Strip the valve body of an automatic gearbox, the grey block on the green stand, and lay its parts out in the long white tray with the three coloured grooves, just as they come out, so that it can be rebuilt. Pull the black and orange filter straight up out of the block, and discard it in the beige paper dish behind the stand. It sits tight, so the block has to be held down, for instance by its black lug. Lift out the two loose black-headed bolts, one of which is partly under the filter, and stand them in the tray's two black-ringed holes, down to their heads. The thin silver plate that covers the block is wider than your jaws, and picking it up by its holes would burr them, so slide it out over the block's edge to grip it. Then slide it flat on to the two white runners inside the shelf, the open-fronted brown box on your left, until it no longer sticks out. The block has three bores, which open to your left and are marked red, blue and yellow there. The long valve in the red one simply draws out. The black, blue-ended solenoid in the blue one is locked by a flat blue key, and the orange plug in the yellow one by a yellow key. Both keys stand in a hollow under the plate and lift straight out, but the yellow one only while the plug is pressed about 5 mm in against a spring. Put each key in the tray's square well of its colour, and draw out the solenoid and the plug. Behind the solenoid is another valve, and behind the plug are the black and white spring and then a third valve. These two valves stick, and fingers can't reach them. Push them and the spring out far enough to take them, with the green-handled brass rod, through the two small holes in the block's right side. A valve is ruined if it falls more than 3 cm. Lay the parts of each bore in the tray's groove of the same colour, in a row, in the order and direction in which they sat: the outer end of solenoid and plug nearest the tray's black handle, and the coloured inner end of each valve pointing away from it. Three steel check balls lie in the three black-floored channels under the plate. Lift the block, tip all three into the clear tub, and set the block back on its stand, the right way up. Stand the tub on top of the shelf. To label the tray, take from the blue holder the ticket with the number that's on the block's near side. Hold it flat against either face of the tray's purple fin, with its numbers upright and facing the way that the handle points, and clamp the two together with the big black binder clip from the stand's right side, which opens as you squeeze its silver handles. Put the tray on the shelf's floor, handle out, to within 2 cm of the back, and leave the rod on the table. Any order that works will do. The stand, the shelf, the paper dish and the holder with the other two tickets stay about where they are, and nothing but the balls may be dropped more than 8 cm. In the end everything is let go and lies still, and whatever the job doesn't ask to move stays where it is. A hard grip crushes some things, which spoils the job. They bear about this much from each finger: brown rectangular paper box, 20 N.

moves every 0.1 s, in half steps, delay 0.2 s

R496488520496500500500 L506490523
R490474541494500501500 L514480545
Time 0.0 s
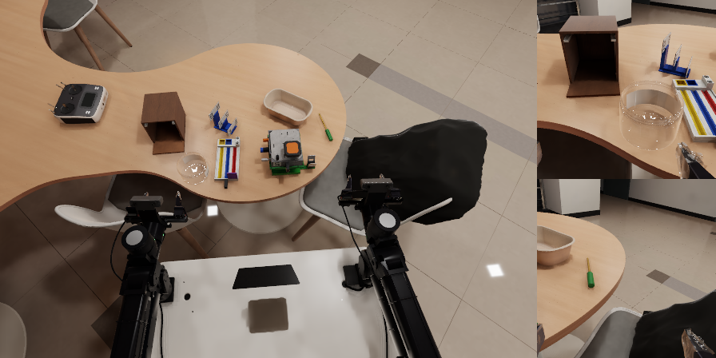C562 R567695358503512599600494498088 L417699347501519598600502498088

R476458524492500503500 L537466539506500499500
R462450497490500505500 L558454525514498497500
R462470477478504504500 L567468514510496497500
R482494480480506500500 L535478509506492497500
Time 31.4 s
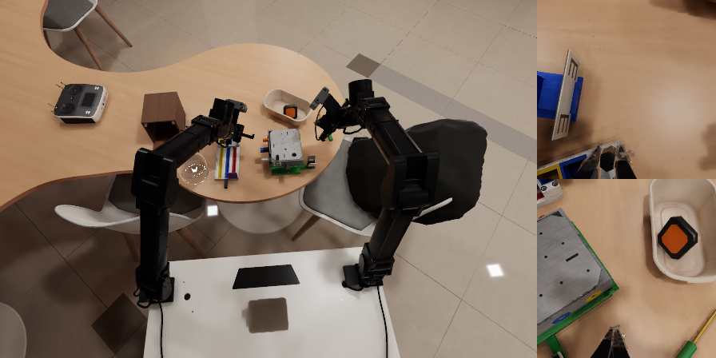C562 R533695406442571540557500582000 L467718415521582553593499464009

L502476504
L503478506
L503478506
L503478506
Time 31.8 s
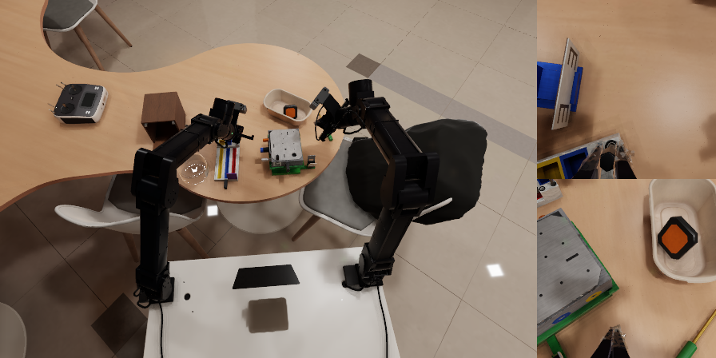C562 R533695406442571540557500582000 L466718414520583551593499464009

L503478506
L503480506
L501482506
L502486504
L502492504
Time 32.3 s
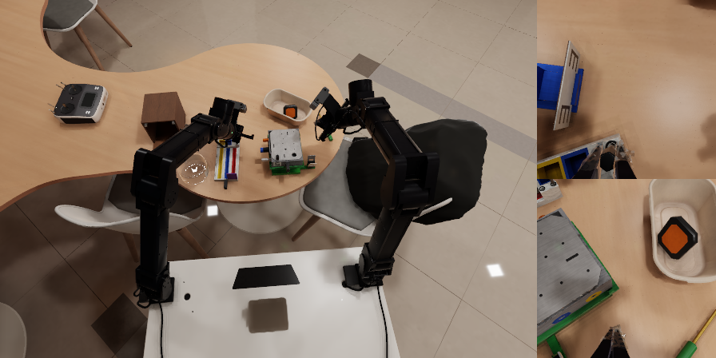C562 R533695406442571540557500582000 L466717415521583552593499464009

L502496502
hold
hold
hold
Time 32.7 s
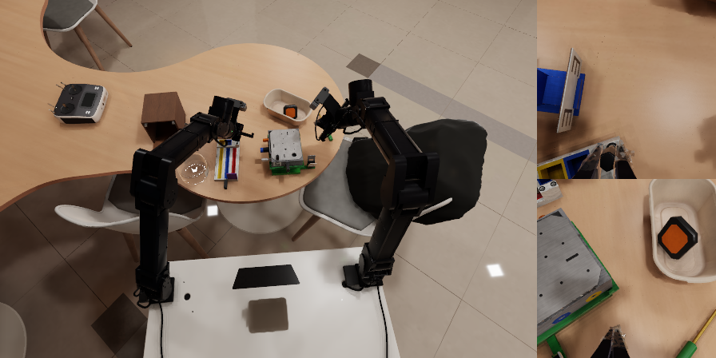C562 R533695406442571540557500582000 L467716415521582553593499464009

L500504498
L498508496
L498512498
L498514498
L500514500
L500516498
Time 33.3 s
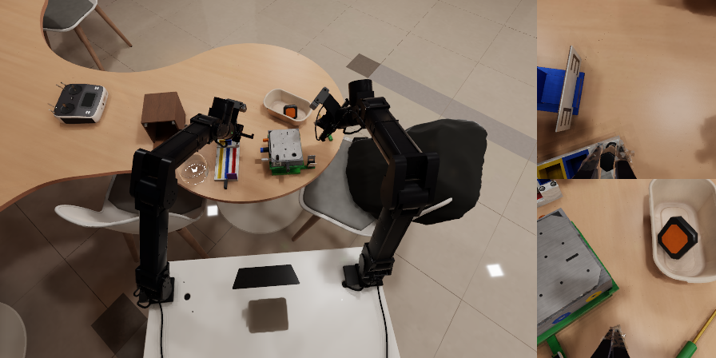C562 R533695406442571540557500582000 L467717415521582554593499464009

L500516500
L500520498
L500518498
L498516498
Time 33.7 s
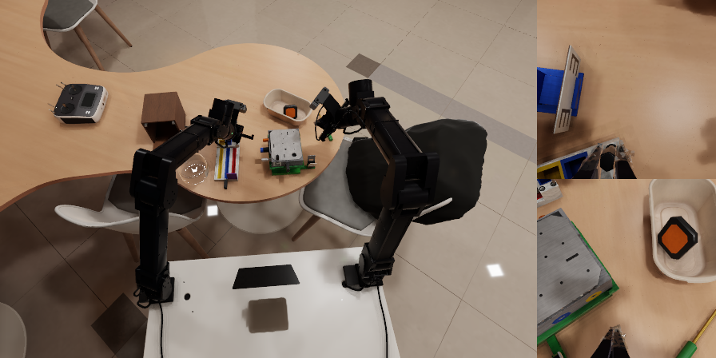C562 R533695406442571540557500582000 L467718415521581554593499464009

L498516498
L498514498
L498514498
L498516498
L498512498
L498512498
L498510498
L498510498
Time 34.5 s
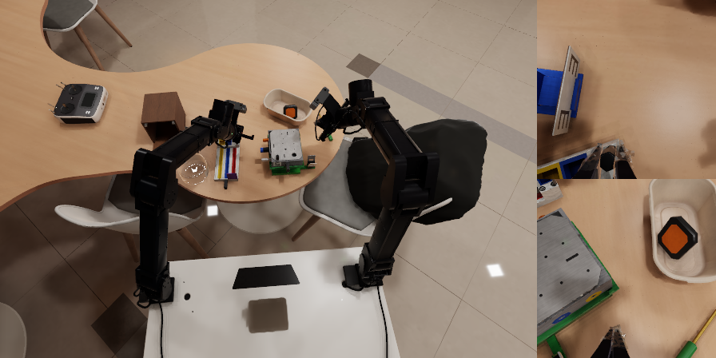C562 R533695406442571540557500582000 L467718415522581555593499464009

L498510496
L498510496
L498508496
L498508496
L498508496
L498508496
L498508496
L498508496
L498508496
L498498496
L499490494
L499484494
L498478496
L500476500
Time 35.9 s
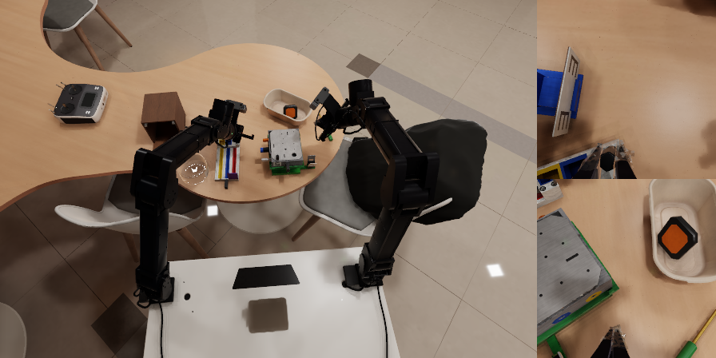C562 R533695406442571540557500582000 L466719415521582553593499464009

L502476504
L504478504
L504478504
L504480504
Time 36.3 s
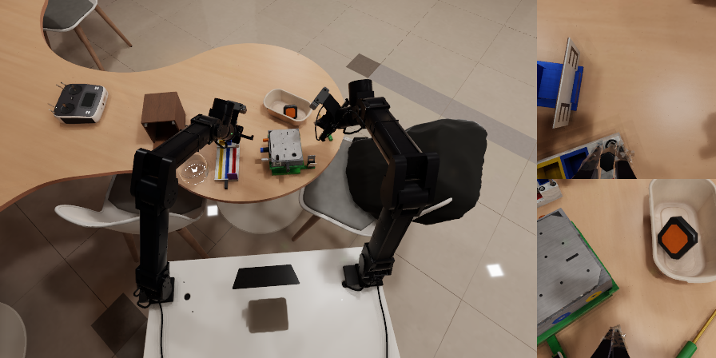C562 R533695406442571540557500582000 L466718414521583552593499464009

L502484502
L502486502
L502492502
hold
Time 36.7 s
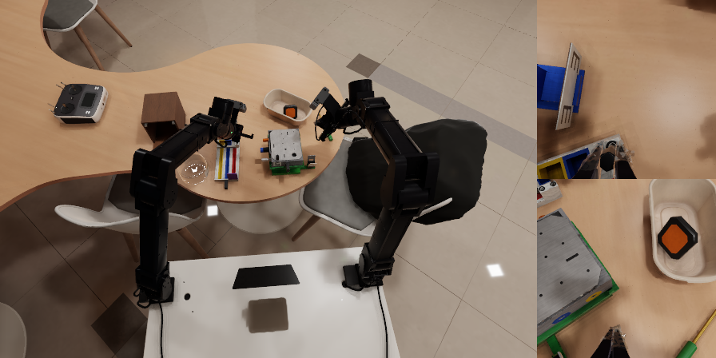C562 R533695406442571540557500582000 L466716414521582553593499464009

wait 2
L498504498
L498508496
L498510496
L500514498
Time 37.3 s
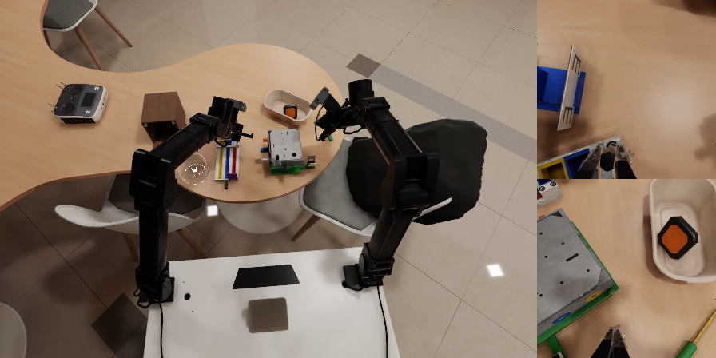C562 R533695406442571540557500582000 L466716414521582553593499464009

L500512500
L500514500
L500518500
L500520500
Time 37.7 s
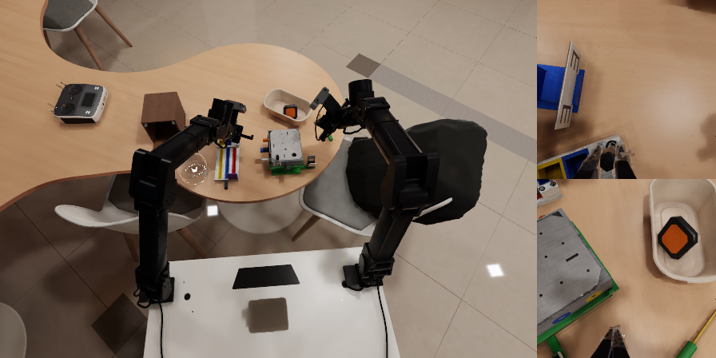C562 R533695406442571540557500582000 L466717414521582554593499464009

L500516500
L498516498
L498516498
L498514498
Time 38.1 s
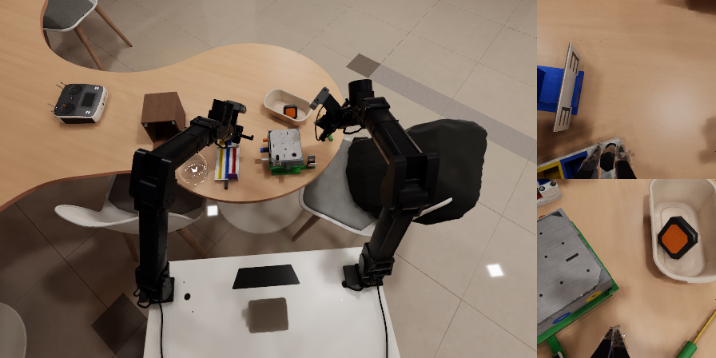C562 R533695406442571540557500582000 L466718414522581554593499464009

L500514498
L500514498
L498512498
L498506498
hold
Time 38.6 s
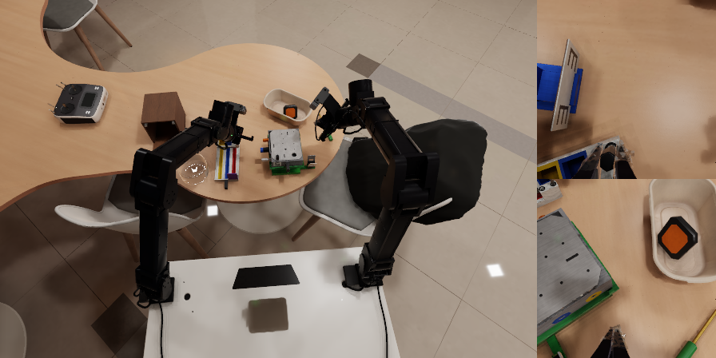C562 R533695406442571540557500582000 L466719414521582553593499464009

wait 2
L500506500
L500512500
L500514500
L500514500
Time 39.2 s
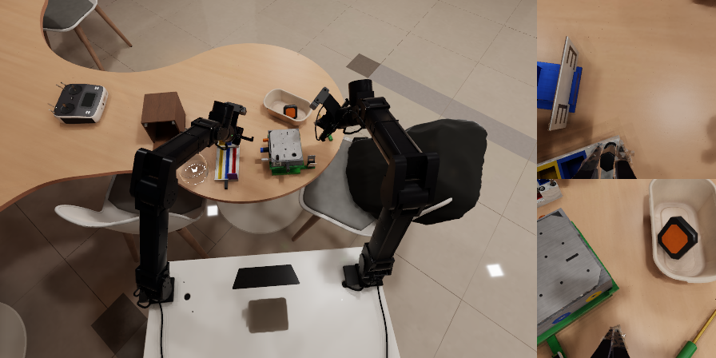C562 R533695406442571540557500582000 L466721414521582553593499464009

L500514500
L500510502
L500506502
hold
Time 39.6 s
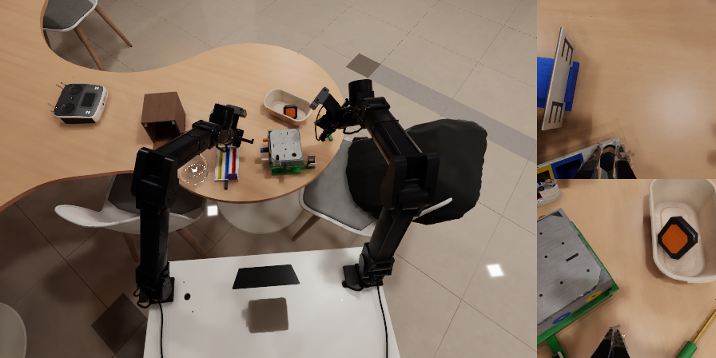C562 R533695406442571540557500582000 L466723414521582553593499464009

hold
hold
L500498500500498500514
L500498500500498500512
L500500500500500500509
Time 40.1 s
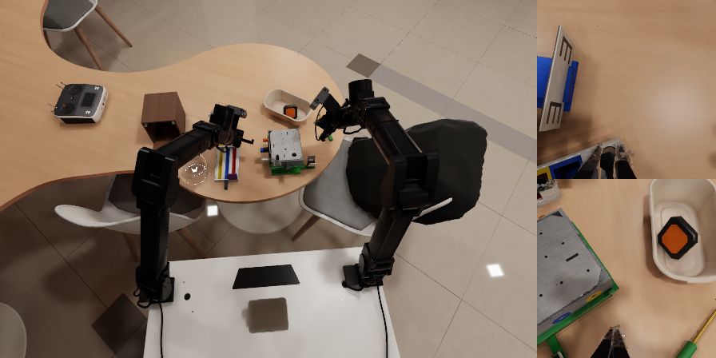C562 R533695406442571540557500582000 L466723414521582553593499464011

hold
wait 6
L499482494
L497464490
L512438473500506500500
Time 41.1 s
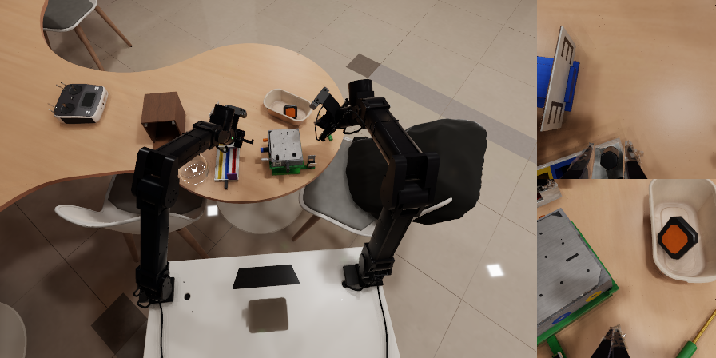C562 R533695406442571540557500582000 L466723414521582553594499465020

L529420460500514500500
L551410444500524500500
L562408435500530500500
L560426437500530500500
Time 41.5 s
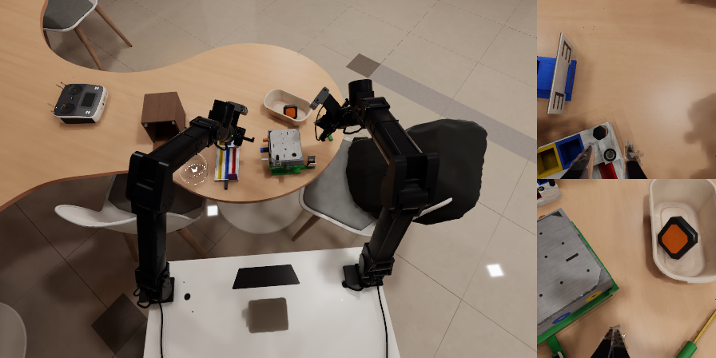C562 R533695406442571540557500582000 L470711408524582552591499459020

L553444442500528500500
L549458446498526502500
L533470463498518502500
L538478459500518500500
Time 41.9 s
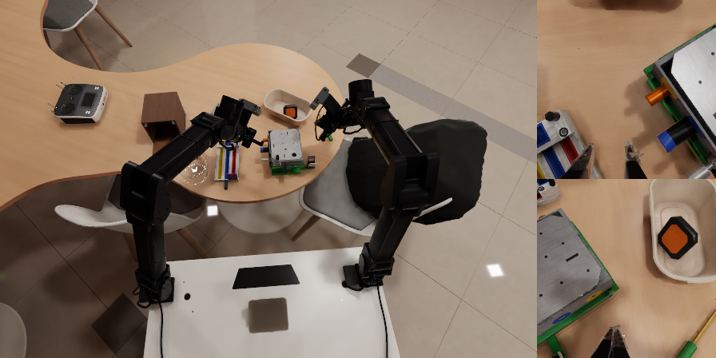C562 R533695406442571540557500582000 L481700397532582546583499444020

L546484450500522500500
L553486444500526500500
L542490455500522498500
L529498464500518500500
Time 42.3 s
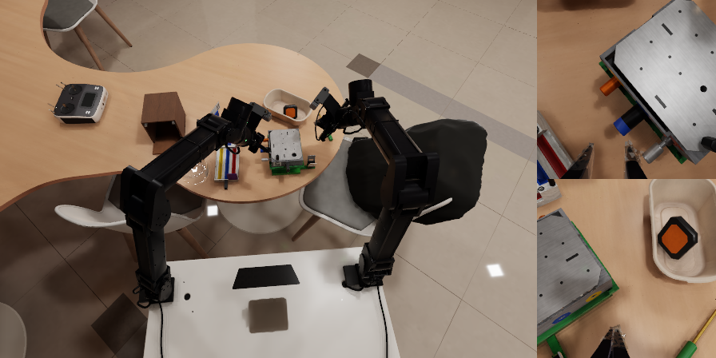C562 R533695406442571540557500582000 L490697388539583541574499433020

L527500468502516500500
L529500470502516498500
L528498472502514498500
L522496480502510498500
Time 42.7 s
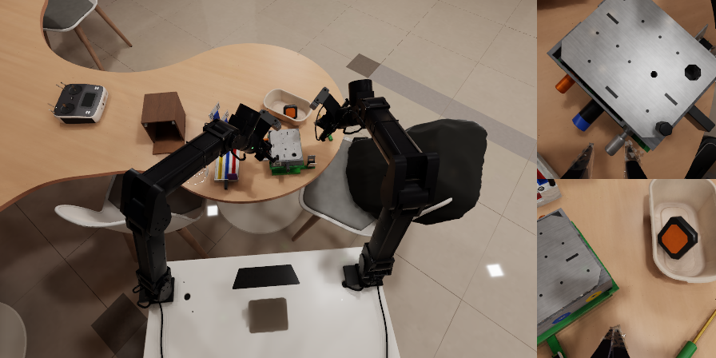C562 R533695406442571540557500582000 L495699383542583537568499427020

L515494487502508498500
L513494489502506498500
L513494489502506498500
L513496485502508498500
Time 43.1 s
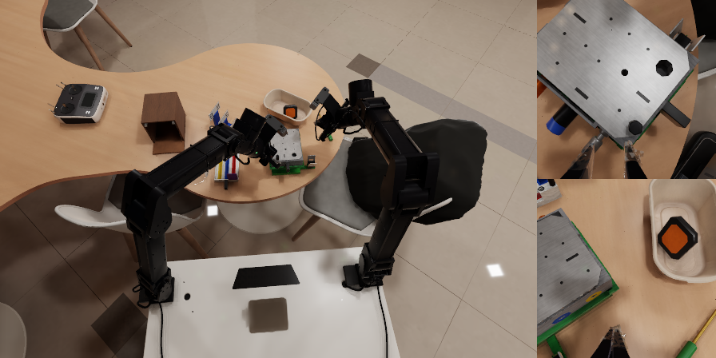C562 R533695406442571540557500582000 L497699381543583536566499424020

L513496487502508498500
L513496487500508498500
L511494489500506498500
L507494493
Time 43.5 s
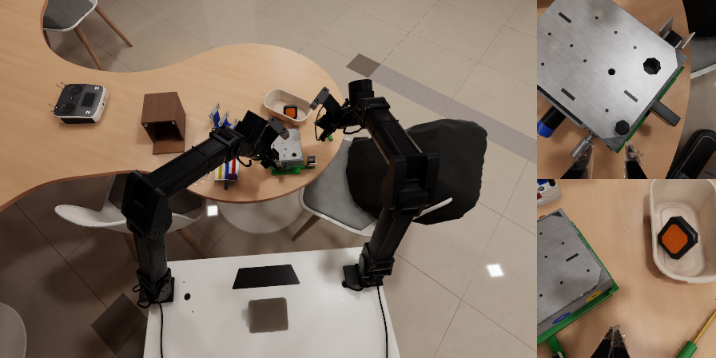C562 R533695406442571540557500582000 L499700379544583535563499422020

L504494496
L502494496
L502494496
L502494496
L502496496
L502496498
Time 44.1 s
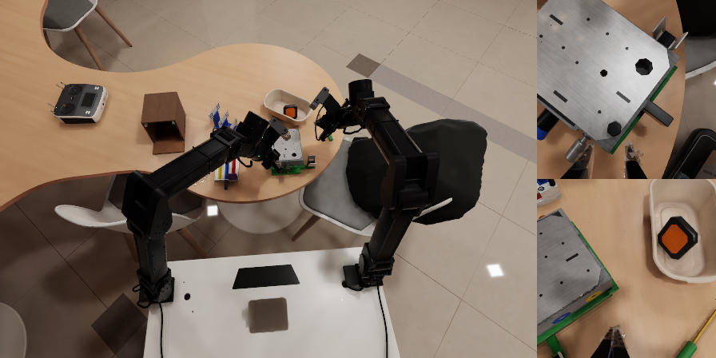C562 R533695406442571540557500582000 L499700378545582534562499422020

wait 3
L508508505
L513518509
L515520511
L509524511
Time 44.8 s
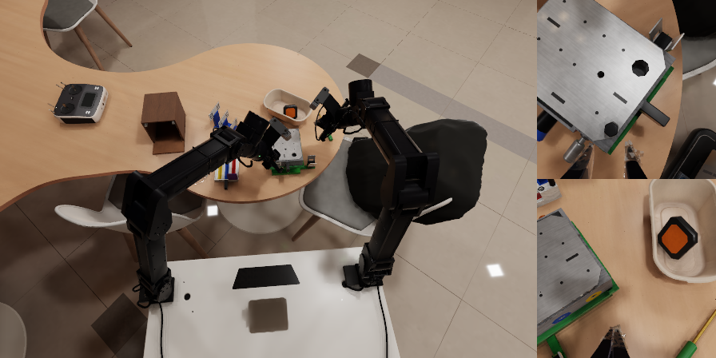C562 R533695406442571540557500582000 L500699378546582534561499421020

L507520511
L507520511
L505520506
L505520506
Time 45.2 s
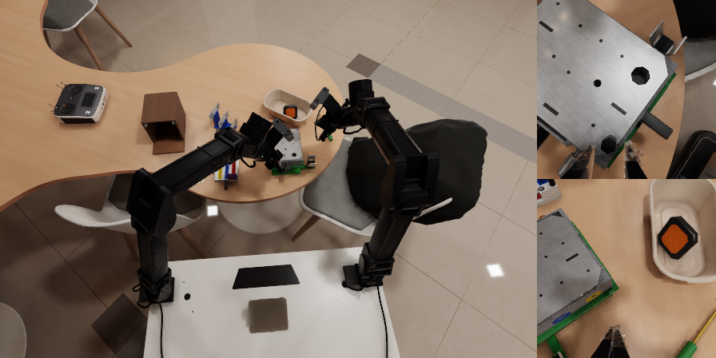C562 R533695406442571540557500582000 L502703380546582534561499421020

L504522504
L502522504
L502516502
L502512502
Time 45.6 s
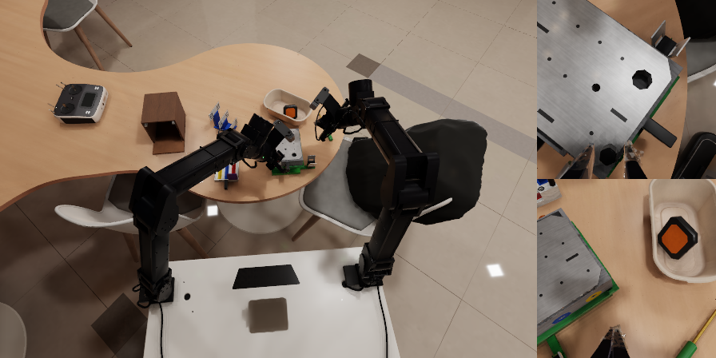C562 R533695406442571540557500582000 L503705380546582534561499421020

L500510502
L500510502
L500512502500500502481
L500512502500500502481
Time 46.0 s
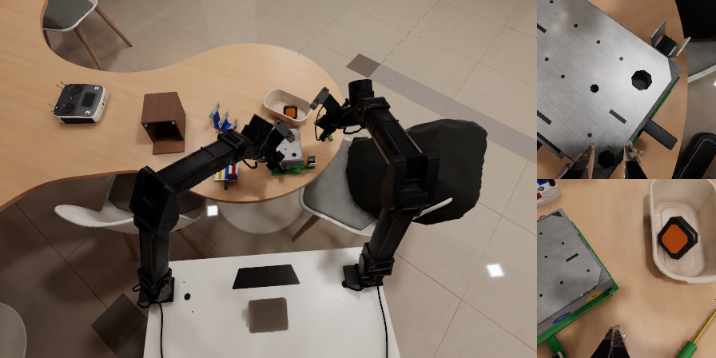C562 R533695406442571540557500582000 L503705380546582534561499421020

L498508502500500500492
L498508502500500500492
L498506502500500500492
L498506502
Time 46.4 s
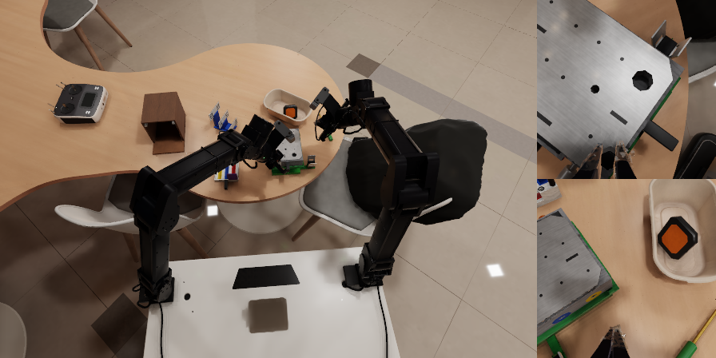C562 R533695406442571540557500582000 L503705380546582534561499421009

L498506500
L498506500
L498506502
L498506502
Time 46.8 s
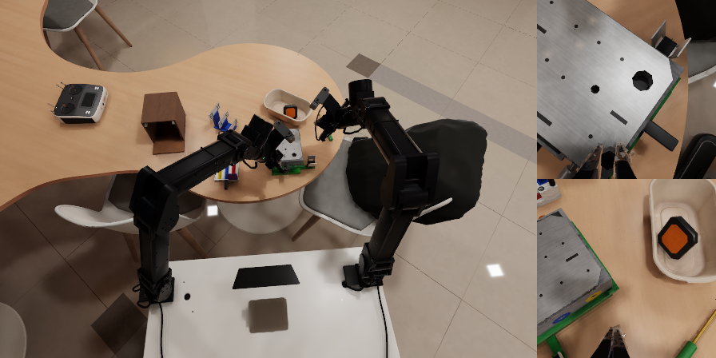C562 R533695406442571540557500582000 L503705380547581535561499421009

L500506500
L500506500
L498506500
L498504502
L498504500
L500506500
L500504500
L498504500
L498488500
L498474500
L498460500
L498446500
L496428500
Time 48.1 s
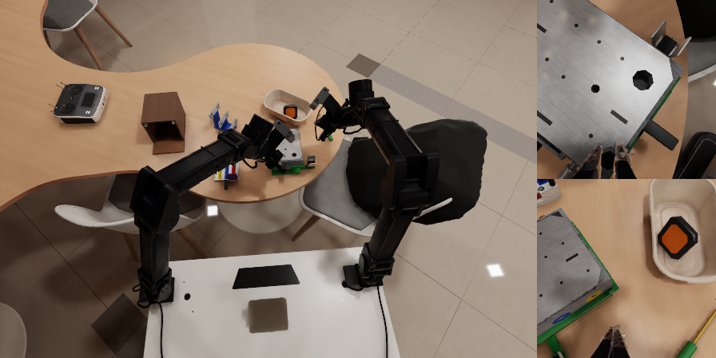C562 R533695406442571540557500582000 L503704381546582534561499421009

L496416500
L475424516502488500492
L451442530500480500492
L441458535500476500492
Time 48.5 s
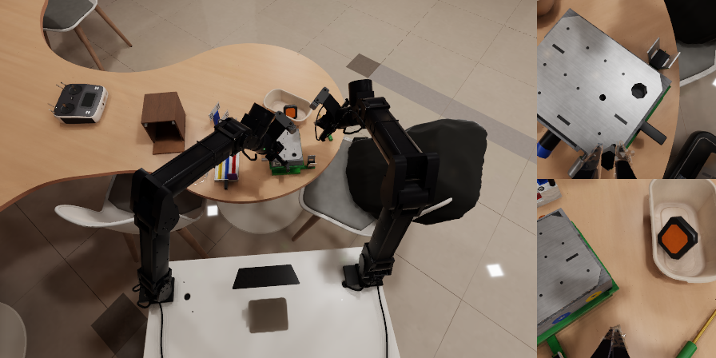C562 R533695406442571540557500582000 L503692382546582534561499421009

L438468543502474498492
L438476543502474496492
L438478545502472496492
L455478534502478496492
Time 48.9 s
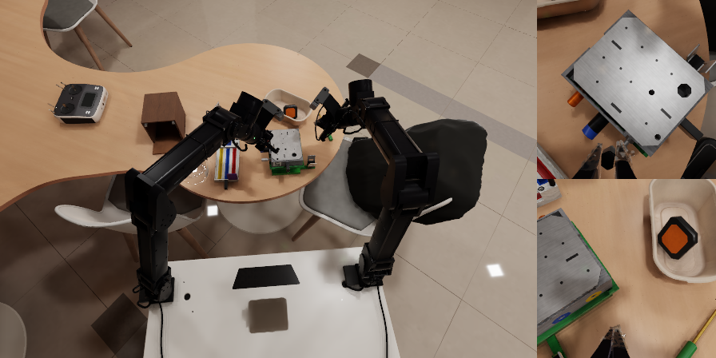C562 R533695406442571540557500582000 L490691391538583541574499433009

L459490533504480496492
L455506536504478496492
L446516544504474496492
L457504536504480496492
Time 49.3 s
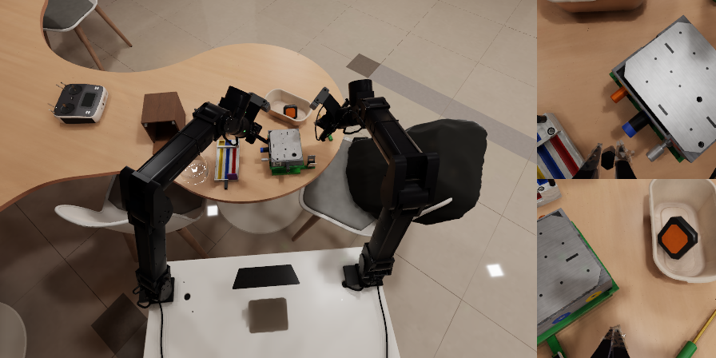C562 R533695406442571540557500582000 L483692396534583545581499441009

L469516530502484496492
L470534528502486498492
L467546529502484498492
L472526526504486498492
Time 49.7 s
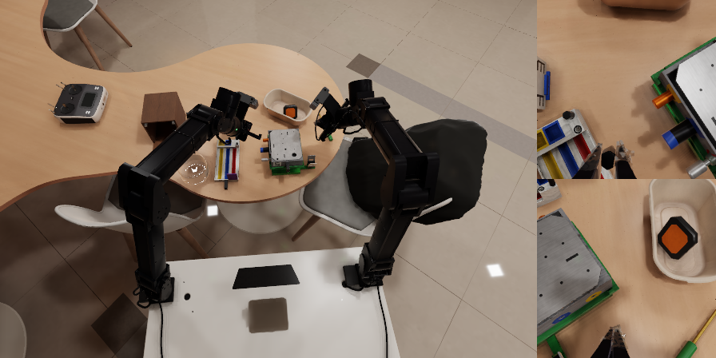C562 R533695406442571540557500582000 L476699402529583548587499450009

L480514522506488497492
L482514521506490497492
L484518519502490496492
L485512517502490498492
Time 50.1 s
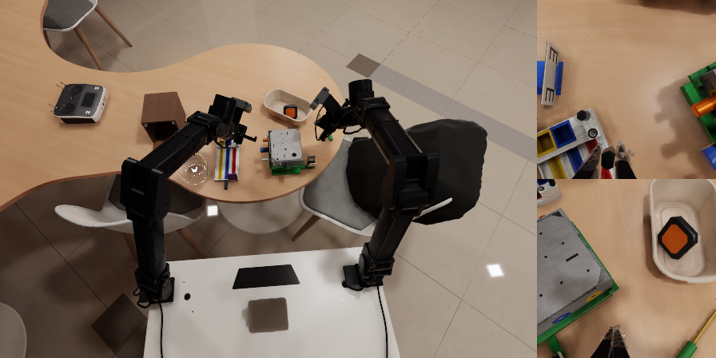C562 R533695406442571540557500582000 L471707405525582551590499456009

L487504515504492498492
L493498511504494498492
L495496510
L491496509
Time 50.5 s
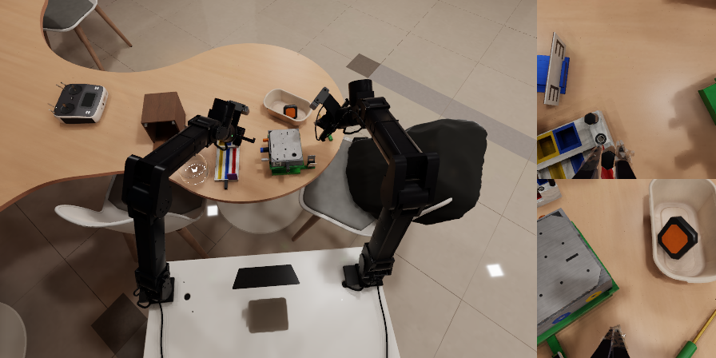C562 R533695406442571540557500582000 L469711407523582552592499460009

L491498509502494498492
L491500509502494498492
L493500509502494498492
L493494507
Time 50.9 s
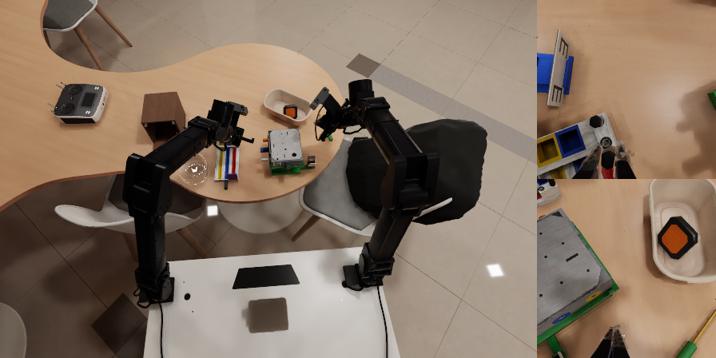C562 R533695406442571540557500582000 L467714408522582552592499462009

L496488506
L498486506
L500486504
L500484504
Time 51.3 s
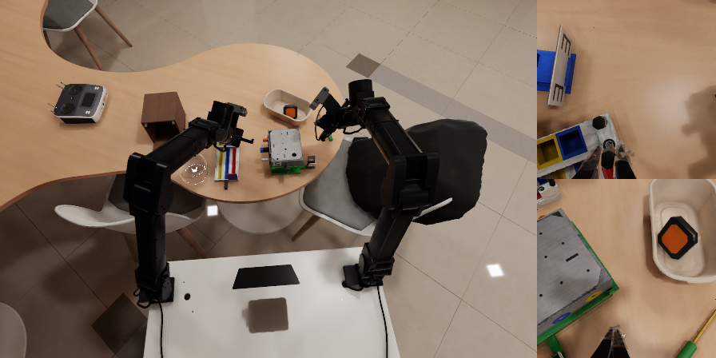C562 R533695406442571540557500582000 L467715409522583552593499463009

L498486504
L500488504
L500488502
L500492502
L500494500
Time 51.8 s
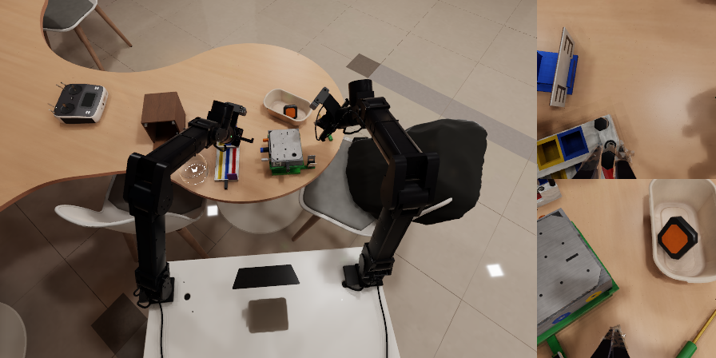C562 R533695406442571540557500582000 L467714409522582553593499463009

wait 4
L498508500
L498516500
L498518500
L500518500
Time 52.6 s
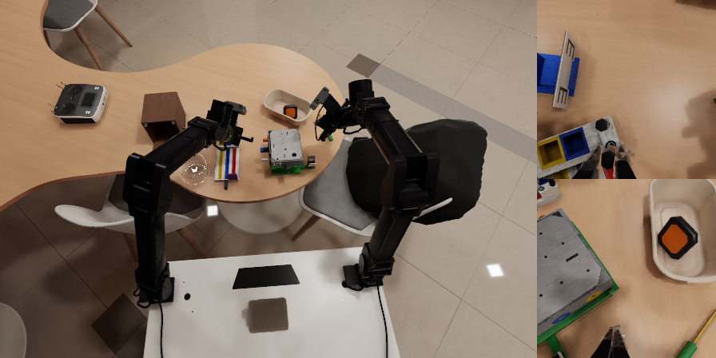C562 R533695406442571540557500582000 L467714409522582553593499463009

L500518500
L500520500
L500520500
L500522502
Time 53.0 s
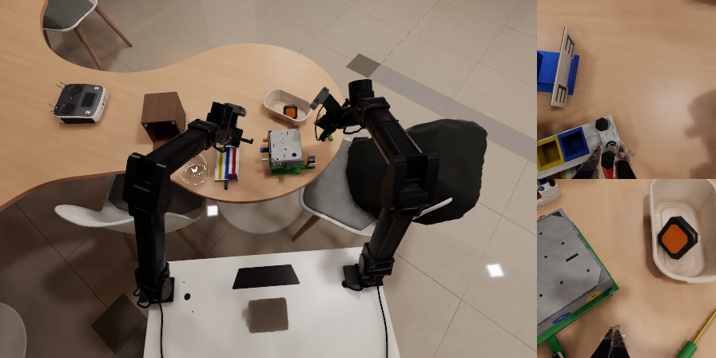C562 R533695406442571540557500582000 L466715409522581554593499464009

L500524500
L500524500
L500518500
L500514500
